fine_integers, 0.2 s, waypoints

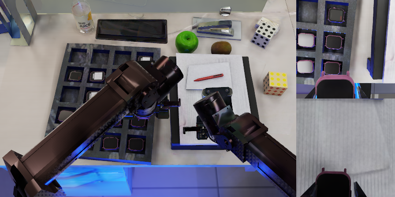R 309 -175 129, 47 -6 -88, 0 -100 7, 38. L 323 14 200, 28 1 -96, 0 -100 -1, 38. Camera 1 0 914, 45 0 -90, 0 -100 -1
30912,-17522,12924,29817,251,7469,3815,32306,1394,19997,-31016,68,-4446,3825

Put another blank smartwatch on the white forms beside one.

31171,-17238,10821,29839,377,7631,2790,32299,1401,19980,-31019,59,-4442,2816
